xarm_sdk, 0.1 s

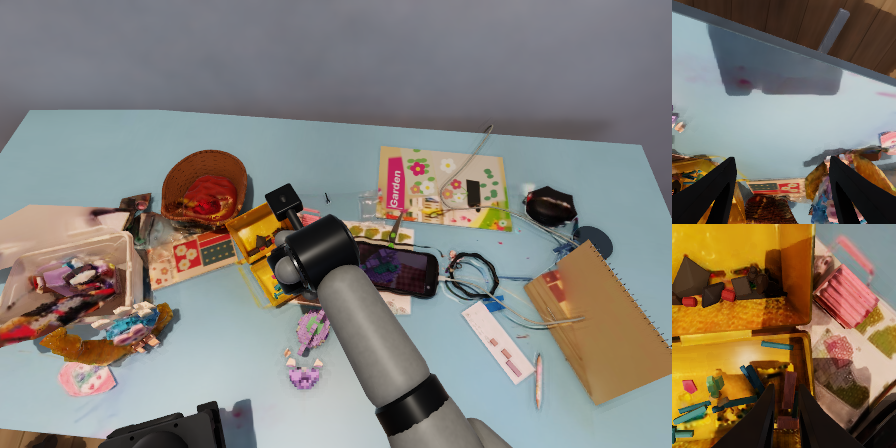R 535 82 28, 39 12 -91, 47 -88 8, 15. L 287 215 100, 34 8 -94, -25 97 0, 58. Camera 277 49 597, 49 -2 -87, -2 -100 1
right.set_servo_cartesian([535.1, 81.9, 28.3, 175.0, -23.4, 30.4])
right.set_gripper_position(139)
left.set_servo_cartesian([287.2, 214.7, 99.6, -179.7, 20.2, -165.7])
left.set_gripper_position(546)

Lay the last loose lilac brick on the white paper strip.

right.set_servo_cartesian([537.3, 82.9, 25.4, 175.0, -23.5, 30.3])
right.set_gripper_position(134)
left.set_servo_cartesian([287.4, 214.8, 99.5, -179.8, 20.2, -165.7])
left.set_gripper_position(553)
